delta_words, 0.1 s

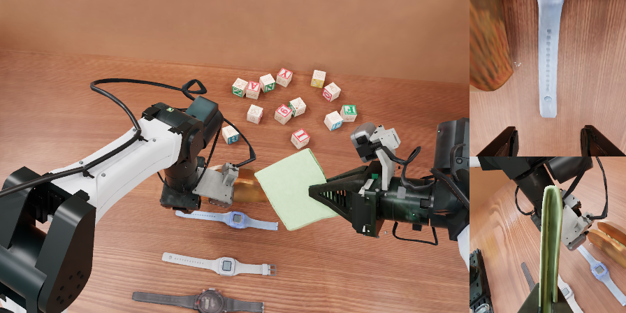R 131 514 244, -84 43 32, 52 49 70, 5. L -78 731 321, 1 100 -2, -10 -2 -99, 37. Camera 805, 2 87 50, 100 -2 0

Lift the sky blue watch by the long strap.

R right 1 down 4 away 1 tipnear 1 tipleft 1 close 5 L left 1 down 4 away 2 tipleft 1 close 1
